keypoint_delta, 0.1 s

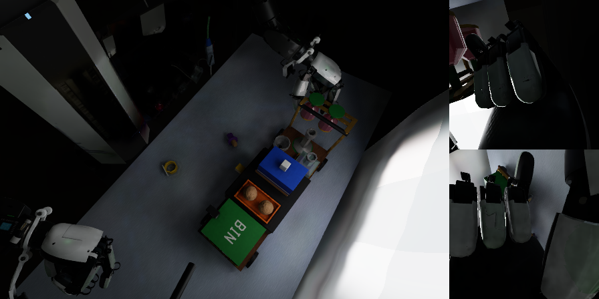R -285 569 -52, 3 94 -34, -99 0 -10, 45, tips 39 103 69, 40 33 75, 23 74 8, 39 72 -5, 53 72 -17. L 255 593 403, -10 51 -85, 99 2 -10, 56, tips 28 -113 74, 30 -31 78, 20 -74 9, 32 -73 -5, 47 -73 -20. Camera 717, 0 91 41, 100 0 0

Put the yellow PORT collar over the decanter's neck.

R500500500505500501495500500t500499500i500500500m500500500r500500500 L501486510507500500494500501t500500500i500500500
